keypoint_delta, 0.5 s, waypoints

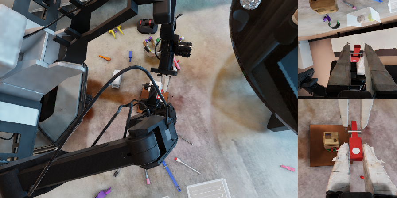R 41 786 279, 30 66 69, 95 -18 -25, 15. L 57 798 330, -13 52 -84, 95 -17 -26, 21. Camera 987, 0 94 33, 100 0 0

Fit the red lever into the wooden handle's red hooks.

R496526469500495502471503511 L508478533504501499496504502
